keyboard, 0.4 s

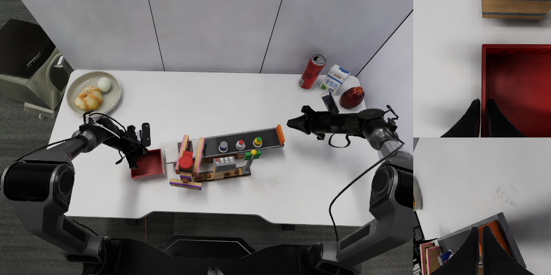R 264 721 380, -69 64 34, 57 77 -28, 0. L -220 815 318, 32 94 7, 18 1 -98, 3. Camera 859, -1 91 42, 100 1 0

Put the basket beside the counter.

L> d15 f1 w1 x3
